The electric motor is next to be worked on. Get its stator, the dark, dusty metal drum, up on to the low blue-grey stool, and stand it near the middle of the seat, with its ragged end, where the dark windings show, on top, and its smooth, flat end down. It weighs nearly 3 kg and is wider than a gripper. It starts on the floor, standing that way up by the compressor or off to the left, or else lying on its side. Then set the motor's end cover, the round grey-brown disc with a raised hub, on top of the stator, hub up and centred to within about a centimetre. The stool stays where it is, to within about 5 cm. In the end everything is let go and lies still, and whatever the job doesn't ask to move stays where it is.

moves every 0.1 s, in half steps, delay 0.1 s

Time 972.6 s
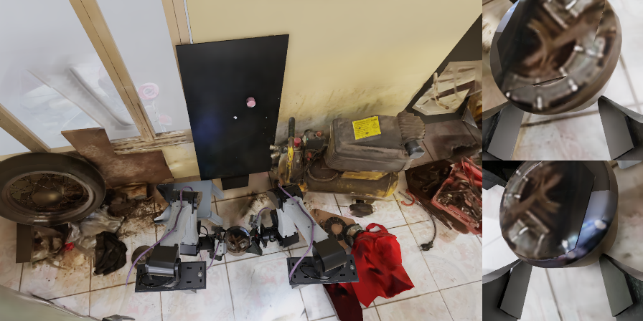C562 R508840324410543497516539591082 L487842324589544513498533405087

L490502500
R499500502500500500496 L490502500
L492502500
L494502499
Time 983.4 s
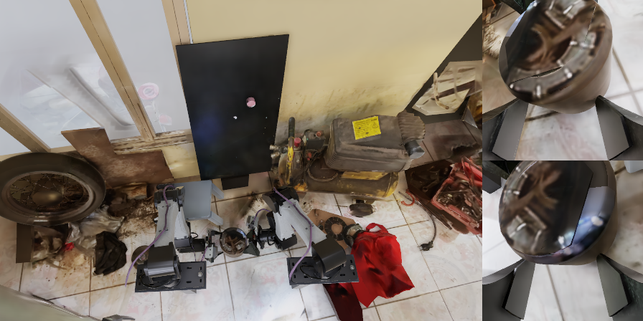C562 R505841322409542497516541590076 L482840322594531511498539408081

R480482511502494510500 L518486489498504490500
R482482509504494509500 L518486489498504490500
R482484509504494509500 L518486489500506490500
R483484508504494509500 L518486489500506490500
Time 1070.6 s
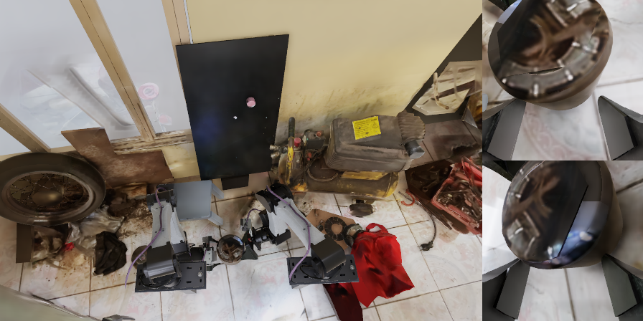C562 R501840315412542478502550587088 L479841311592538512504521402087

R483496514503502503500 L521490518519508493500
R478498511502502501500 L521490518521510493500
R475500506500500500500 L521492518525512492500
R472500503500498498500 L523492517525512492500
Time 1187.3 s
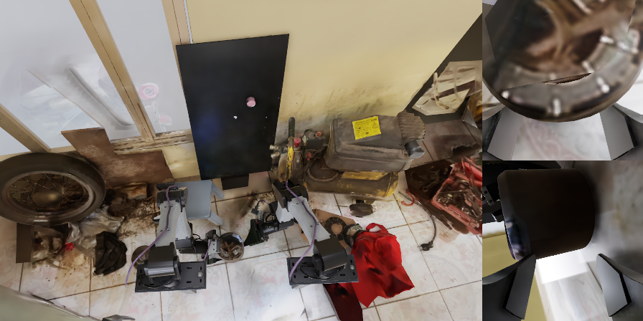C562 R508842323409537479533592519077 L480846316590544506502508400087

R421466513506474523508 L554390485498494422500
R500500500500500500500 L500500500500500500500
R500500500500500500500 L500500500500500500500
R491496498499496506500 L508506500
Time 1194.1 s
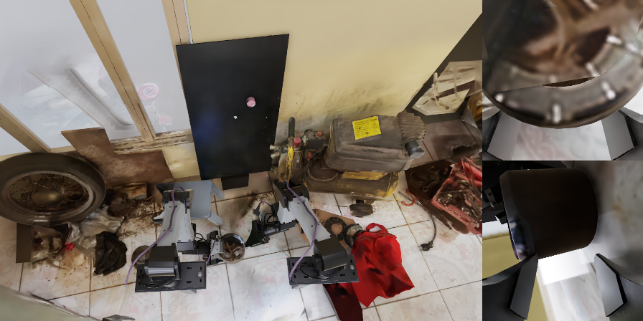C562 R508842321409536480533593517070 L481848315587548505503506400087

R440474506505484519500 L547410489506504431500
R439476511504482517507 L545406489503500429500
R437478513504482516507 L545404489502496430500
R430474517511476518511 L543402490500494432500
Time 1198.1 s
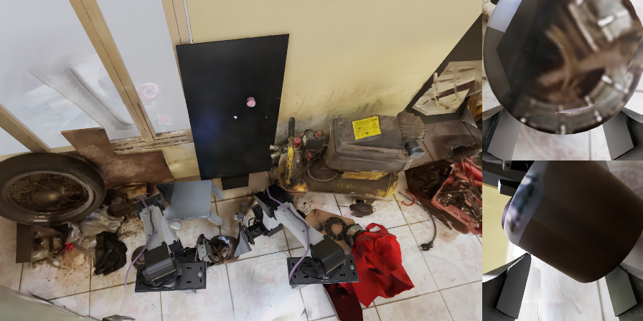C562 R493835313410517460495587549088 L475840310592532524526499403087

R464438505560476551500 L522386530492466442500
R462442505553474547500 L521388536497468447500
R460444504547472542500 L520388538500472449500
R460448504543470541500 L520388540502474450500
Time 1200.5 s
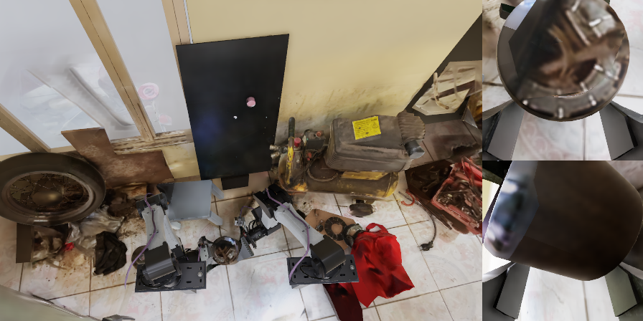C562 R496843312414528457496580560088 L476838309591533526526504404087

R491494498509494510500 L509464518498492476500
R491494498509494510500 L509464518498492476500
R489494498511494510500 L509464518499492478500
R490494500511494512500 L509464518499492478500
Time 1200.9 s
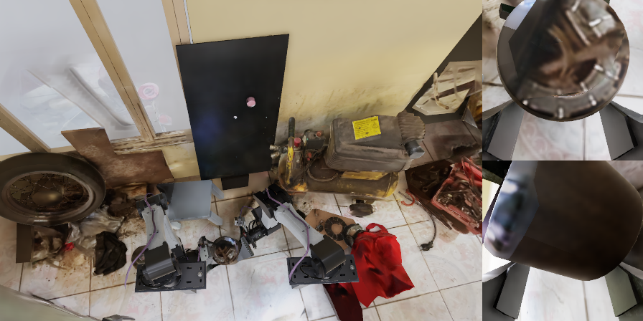C562 R496843312414528457496580560088 L476838309591533526526504404087

R489494498511494512500 L509464518499492478500
R491494498509494510500 L509464518499492478500
R491494498509494510500 L509464518499492478500
R491494498509494510500 L508466517499492478500
R475468508510492522500 L517452510492492469500
R460444520510488535500 L524438505489492462500
R448424525508486541500 L531428499483490457500
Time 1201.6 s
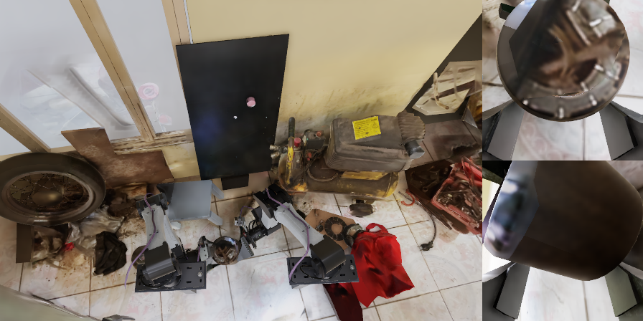C562 R496843312414528457496580560088 L476838309591532525526503403087

R445408519505484546500 L531410507475486446500
R441394512502482551500 L532394513464482435500
R441386504500480549500 L529386520454478429500
R442382500500478551500 L527376528447472426500
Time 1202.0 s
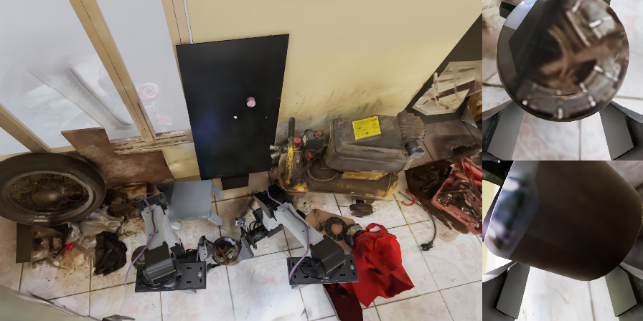C562 R497841310413527460501584555088 L477838308593530522525494403087

R446378497501472555500 L524374531445466427500
R449374492504468559500 L522370538443462427500
R452374497509464562500 L522366538441458428500
R453372501514464565500 L522362540439456428500
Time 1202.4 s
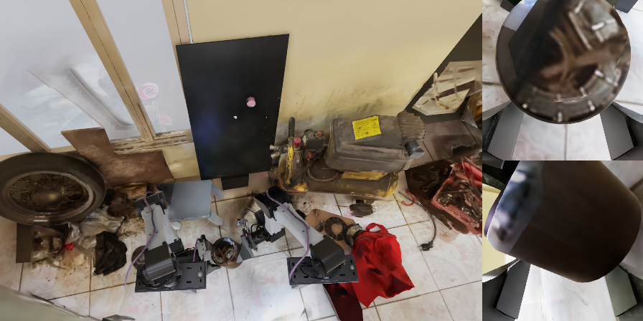C562 R497838308411526463507589545088 L477836306594529517524477406087

R454370507518464566500 L523356538442458430500
R452374514522462565500 L522360542449458434500
R452372522526462566500 L524356541450460438500
R451378526529462567500 L522362542457458440500
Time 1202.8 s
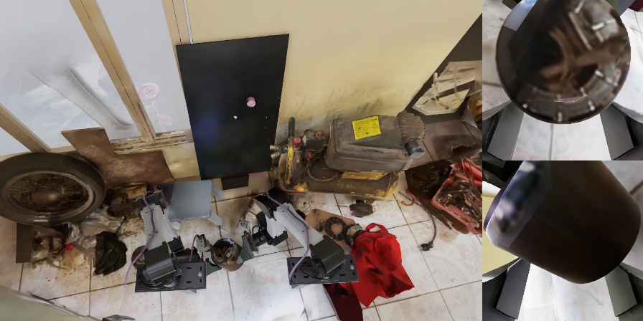C562 R498836305410524463508591540088 L478834304596526513522465409087

R453372534530464565500 L525360543458460444500
R454368540530468565500 L527358543460464446500
R454370540532466564500 L528362540461462448500
R455364542532468564500 L529358544465466451500
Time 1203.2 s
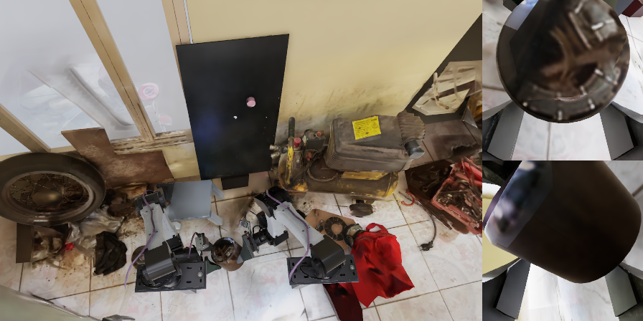C562 R498833306410523464509592538088 L478831305596524511520463409087

R460358538530468563500 L528356547470468454500
R458364539532468564500 L527360545470466454500
R460354538532468562500 L529350542473468455500
R460366532533464562500 L528360539469464456500
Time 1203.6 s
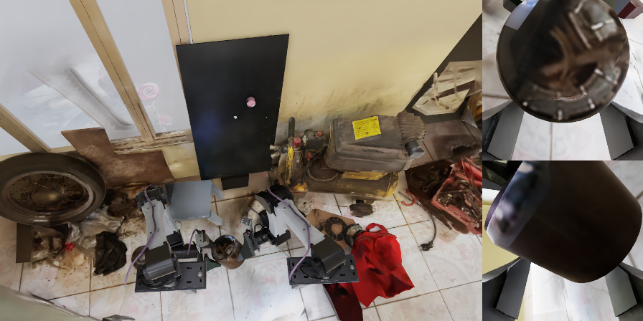C562 R498828307408522468510593535088 L478827307597523508516465408087

R462352532533464560500 L530348538471468458500
R462366532535464561500 L529360536469466458500
R462352530537466559500 L531348536469468458500
R463366527537464559500 L529360534467466459500
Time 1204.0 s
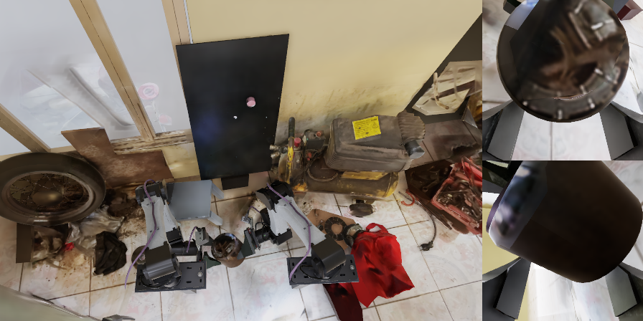C562 R498823308408521469510594533088 L478822308597523506514465407087

R463350527538464557500 L530344532467468459500
R462364530541464558500 L528360532467466459500
R462348523538464557500 L531338534469466458500
R462364522538464557500 L530354532469466458500
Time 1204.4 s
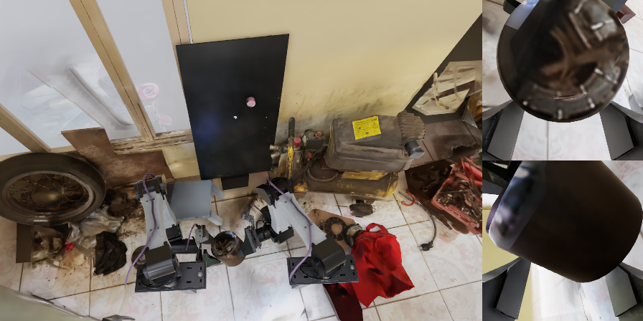C562 R499815308407522469511594532088 L479814309597522505513465407087

R464346513535464553500 L530332530468466460500
R463364515538464555500 L530350530468466460500
R463346509538462555500 L528332530470464460500
R464368511540462556500 L528354532470464460500
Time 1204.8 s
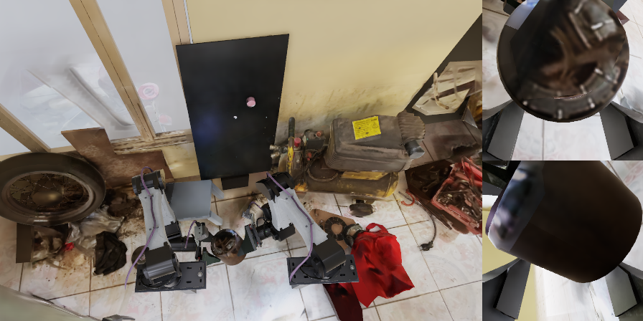C562 R499807308408522469512594530088 L479806309597523505513464408087

R466352502538462555500 L527338528472464460500
R465370500536462555500 L527356528472464460500
R466356494536462555500 L527344526474464459500
R467350490536460555500 L525336525476462459500
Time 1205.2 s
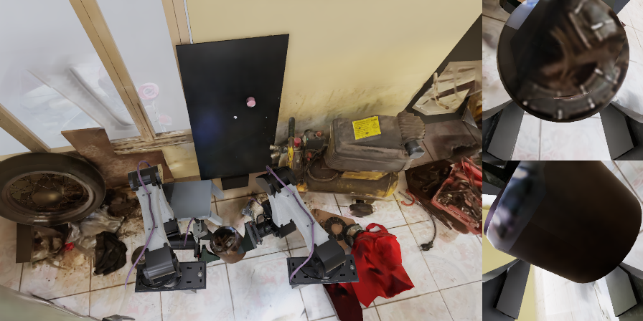C562 R499800308408523468512594532088 L479799309597524506514463408087

R467360490536460555500 L526348524476462459500
R464360488537458559500 L523348527478460458500
R462364489539456560500 L522352530481458457500
R464372486537458559500 L523360527479458456500
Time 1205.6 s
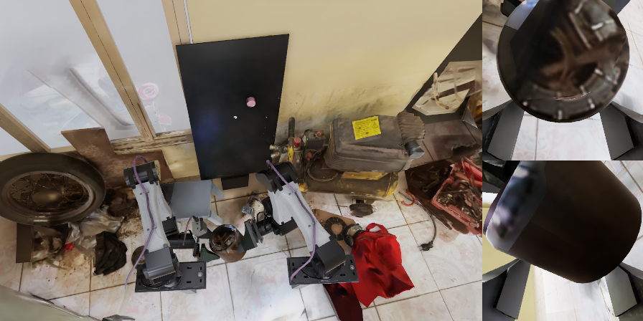C562 R498792308408523467511593534088 L479790308597525507516464408087

R462374489540456562500 L522360530479456454500
R459382493541456568500 L520364532479456454500
R459396493541454568500 L515374537476454452500
R459408493541454566500 L514382540476452450500
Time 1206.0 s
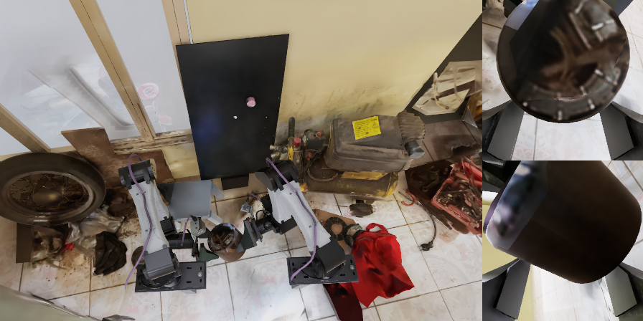C562 R497788309408522467509592537088 L478786309596526510518465408087

R457416500541454566500 L511392547471450449500
R454424505541454566500 L507400554471450449500
R446432515543454566500 L501408565467448448500
R441442518543454566500 L497414573465450447500
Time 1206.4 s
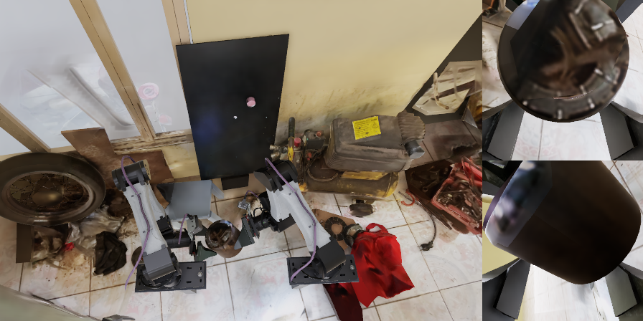C562 R494789313408521467506591542088 L475786312596525515523467409087

R435444522542454562500 L493414580462450445500
R431444521543454560500 L489412583460448444500
R429438519543452558500 L486406586460448444500
R424436518542450556500 L483404593461448441500
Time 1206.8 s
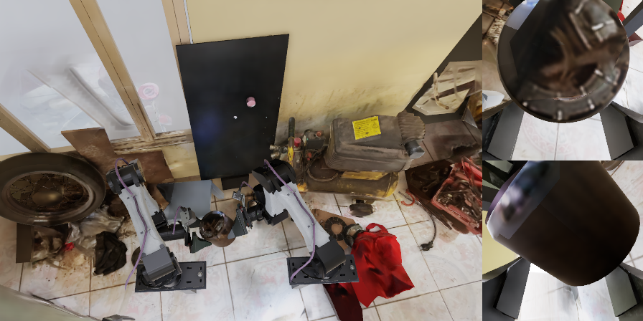C562 R487792324406517470501588548088 L468790322595525521529467410087

R436434501539450552500 L494400578463452441500
R436434499539450550500 L495402580466454442500
R431436496536448549500 L493404582467456442500
R437440486534448545500 L500402576467458442500
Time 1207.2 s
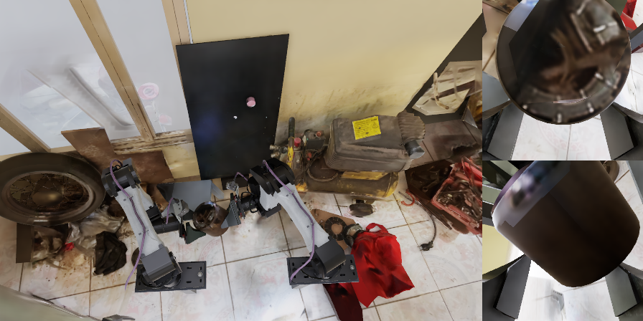C562 R481793335405513470495585553088 L462792331593524526534466412087

R431440494540448546500 L496404585472460445500
R425436497544448547500 L493402590474460445500
R429436488544448547500 L497402583475460446500
R421436496551450547500 L496404587479464447500
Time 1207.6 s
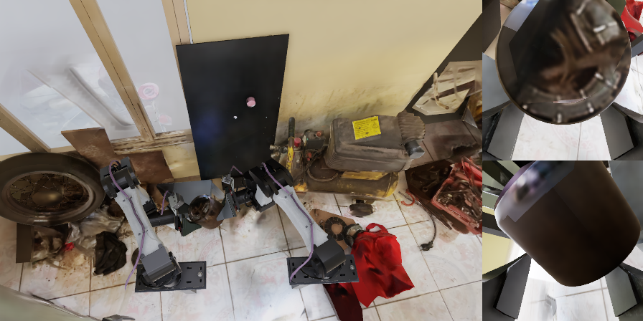C562 R474796345405508469490584554088 L456794341593525529536465414087

R418434499555452548500 L492408595483466448500
R425432487556454546500 L501406582483468448500
R423432488558458544500 L503406582486470452500
R420432484559458541500 L503406580489472453500
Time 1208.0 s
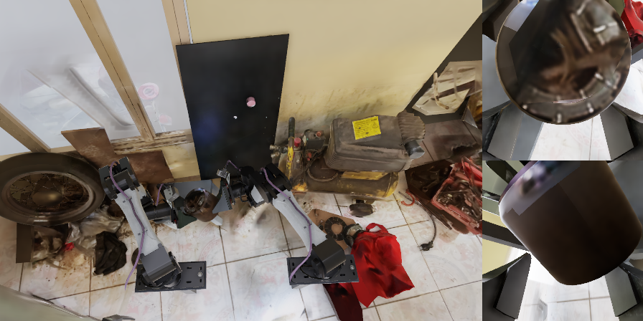C562 R470797351405504468485583554088 L451796347592525530537464414087

R418440485559458541500 L505416579491474455500
R418444483557462540500 L506420577494474458500
R423444471555462538500 L511420563495474462500
R427446462554464536500 L515418554497476464500
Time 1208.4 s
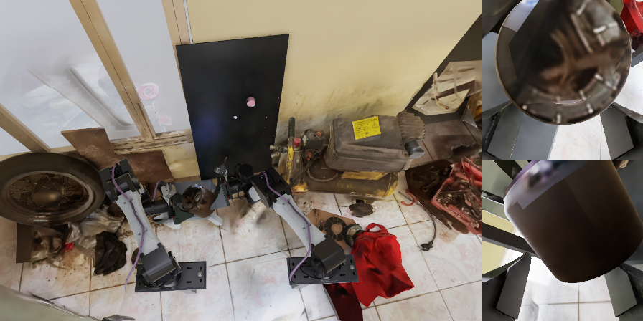C562 R467800356406501465480580556088 L448800352592524530537466413087

R436460464546470528500 L512432542497480470500
R442476471535478518500 L508448531498486476500
R443490477525486510500 L501460529501490485500
R444502483518492506500 L493468529504494491500
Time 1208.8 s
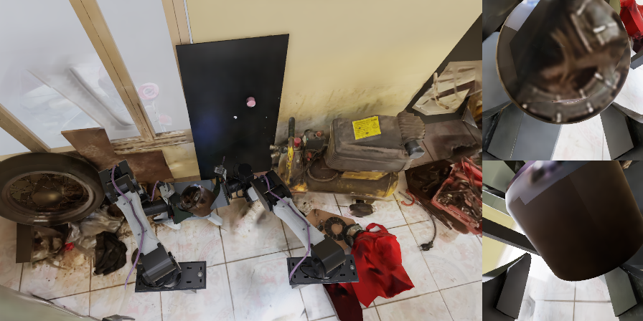C562 R467801356408500462477579556088 L447799353592520532538465414087

R443502487515496504500 L488474526506498499500
R445502493517498504500 L483482523507500502500
R446500497517500504500 L479490517508504506500
R448494504522502507500 L477496516508506508500
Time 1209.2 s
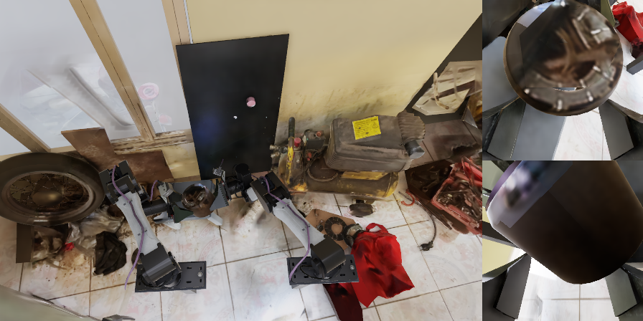C562 R467805355408503462483586548087 L447799353592519533538464415087

R449494510525504508500 L476500518509506510500
R449494508529504509500 L478500518509506512500
R451498510527506508500 L475506514510508514500
R455504511526508506500 L472510511508510517500
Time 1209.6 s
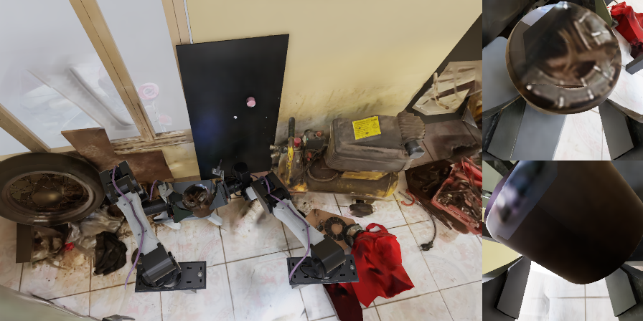C562 R466805356408503461484588544087 L447799354592519533538464415087

R458508512524508505500 L471516509508512517500
R457508510526508506500 L471514509508512517500
R459508508529508507500 L470510513508510517500
R459508508531510509500 L471502517510506514500
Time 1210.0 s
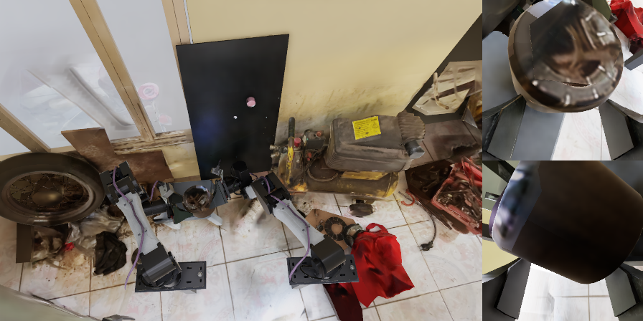C562 R466805356409503460485590541087 L447800352593521531536463414087

R459508508533510509500 L472502519512506514500
R459508508533510509500 L472502519512506514500
R459508508533510509500 L472502519512506514500
R461508507531510509500 L474502519512506514500
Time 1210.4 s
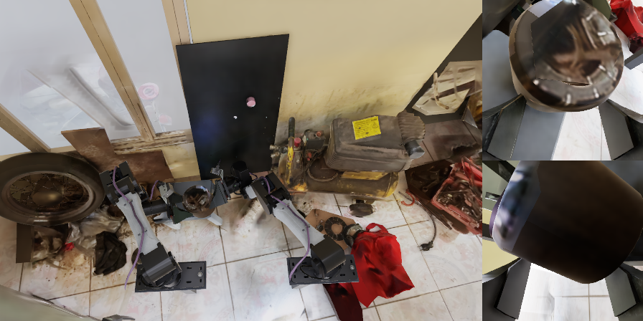C562 R466805356409503460485590541087 L446800353593521530536463414087

R461506507531510509500 L477502516511504512500
R461506507531510509500 L481500515511504512500
R461506507531510509500 L485500514511504510500
R461506507531510509500 L494500508506506509500
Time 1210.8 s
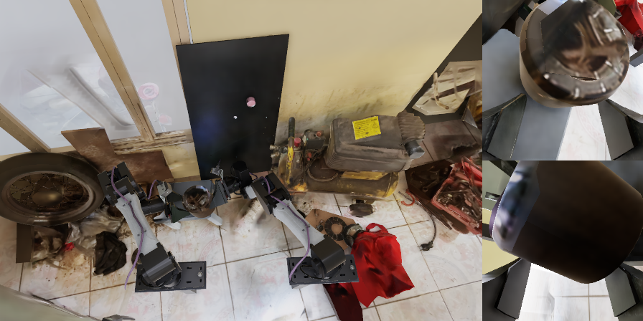C562 R466805356409503460485590541086 L444801354592522531537466414087

R461506507531510509500 L495498505504506507500
R461506507531510509500 L495498505503506505500
R461506507531510509500 L495496503501504506500
R461506507531510509500 L496498501
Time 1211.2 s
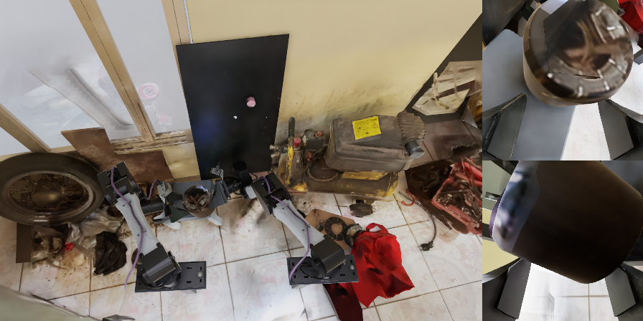C562 R466805356409503460485590541086 L443801355592523531537469413087

R461506507531510509500
R461506507531510509500 L503500495
R461506507531510509500 L507500494
R461506507531510509500 L506500492
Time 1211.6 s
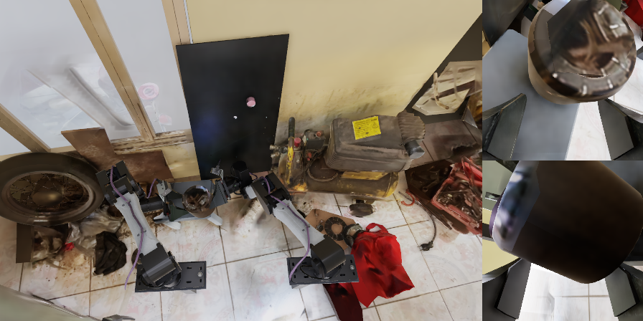C562 R466805356409503460485590541086 L442801356592525530537471412087

R461506507531510509500 L506500492
R500500500500500500500 L500500500500500500500
hold
hold
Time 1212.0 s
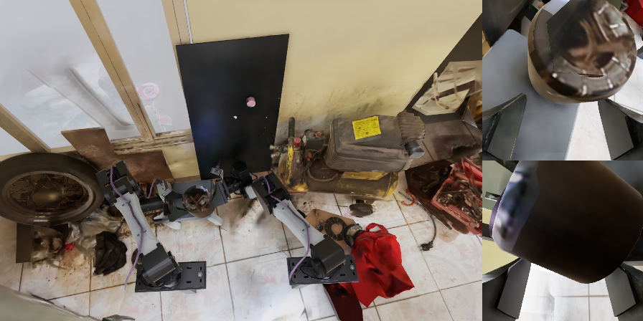C562 R466806356409503459485590541087 L442801356592526530537472411087

R493500504504502501500
R488494511511504503500
R482488519513506503500
R479482524515506504500
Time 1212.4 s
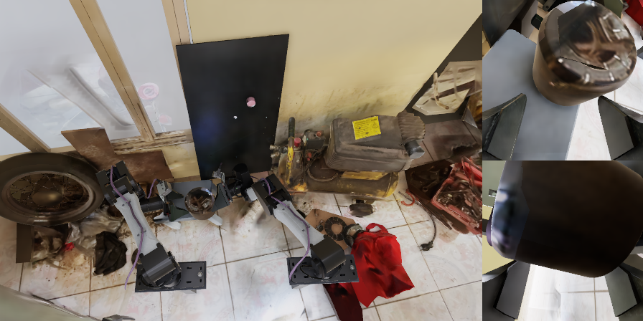C562 R469809352410502457486592536088 L442801356592526530537472411087

R478478528514506505500
R478476528514506505500
R480476527514506505500
R482476527512504505500
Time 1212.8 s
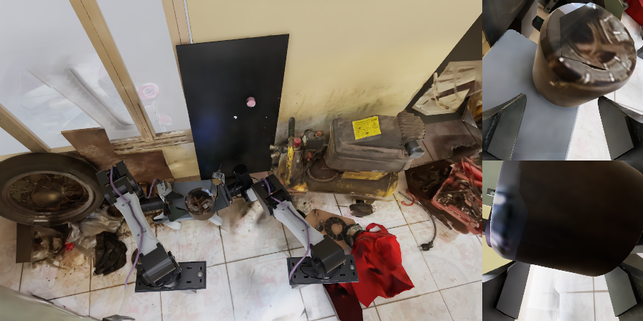C562 R468809352409503458486592537088 L442801356592526530537472411087

R485476524512504505500
R487476524512502505500
R487478524512502505500
R488486519512502505500 L496498499498500499500
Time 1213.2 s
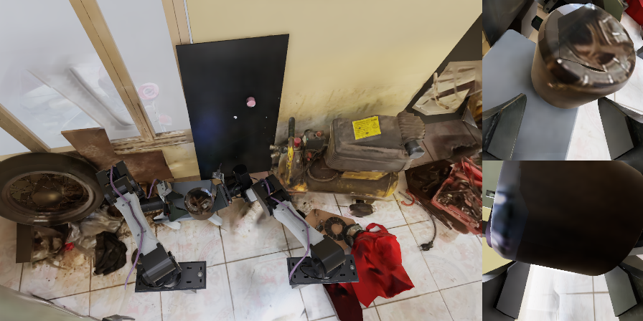C562 R468809353409503458486592537088 L442801356592526530537472411087

R489496513512502505500 L491496498496498499500
R490504511512502505500 L485492496491498496500
R492512510512502505500 L479488491484496494500
R491508513514502507500 L475484483480496493500
R489502515512502505500 L476484471475494490500
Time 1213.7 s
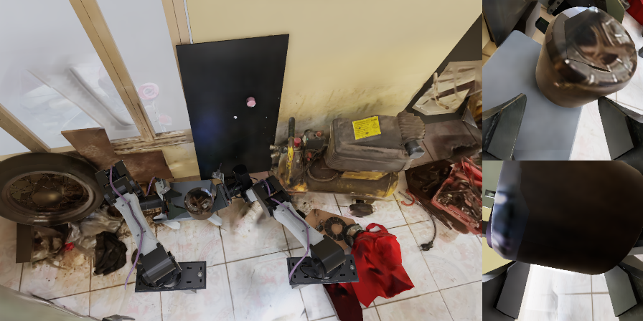C562 R467810353409503459486591538088 L439799358591526531538472412087

R497504515510502506500 L480484462472496488500
R502506516509502504500 L480484460473498490500
R512512514509502504500 L482484459473500490500
R522518513507502504500 L483484457473500490500
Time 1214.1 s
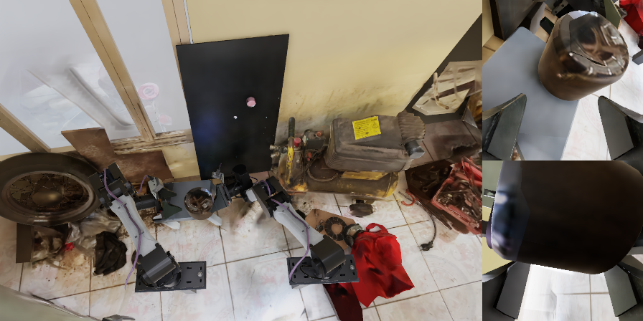C562 R467810353409503458485591538088 L434797356591525533540464416087

R525522519507502502500 L488484460475502492500
R528526522506502501500 L491486463480502493500
R531526525506502501500 L494484466482504494500
R532528523 L491482469483502496500
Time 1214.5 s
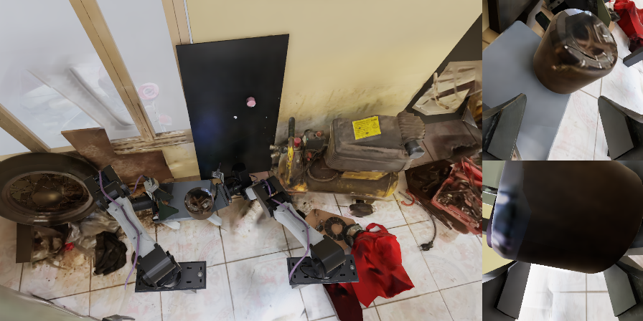C562 R468810355410503456483589542087 L432795354591525532540458419087

R538526520 L489480472485502496500
R541526515497506495500 L487478472485502496500
R544522510492506494500 L489478470482502494500
R548516511490506492500 L490478467482502494500
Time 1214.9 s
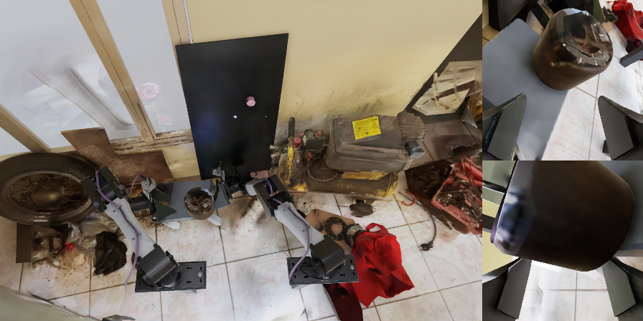C562 R468811357410504456480585548086 L430793353591526533541456420087

R554510510488506493500 L491478469482502494500
R560502508484506492500 L491476469484502494500
R563492505480506493500 L492476469484502494500
R566488502474508494500 L494476468484504492500
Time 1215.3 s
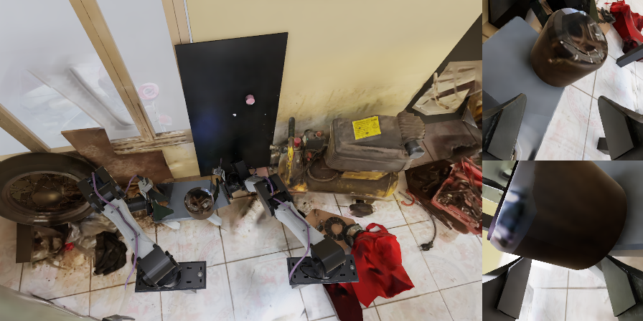C562 R468811359410506457480582554086 L428791351591526533542454422087

R500500500500500500500 L500500500500500500500
R500500500500500500500 L500500500
R501510498
R509512494
